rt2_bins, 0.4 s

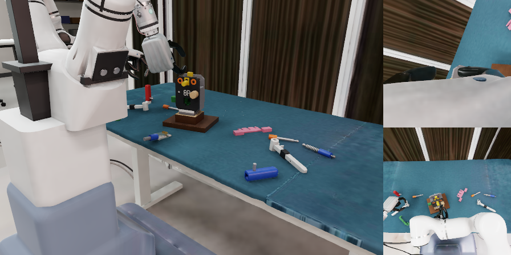R 373 3 249, 96 -17 -21, -26 -33 -91, 29, tips -10 97 121, -26 120 148, -24 69 86, -40 74 73, -55 78 62. L 420 282 156, 7 -54 -84, 96 -18 20, 26, tips -12 95 120, 3 120 150, 10 72 83, 28 75 80, 45 79 71. Camera -314 -648 377, 70 63 -35, 67 -74 0

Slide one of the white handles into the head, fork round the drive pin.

0 129 117 128 103 137 177 168 128 128 128 128 128 128 128 128 128 128 128 128 128 128 128 121 170 105 104 140 176 174 128 128 128 128 128 128 128 128 128 128 128 128 128 128 128
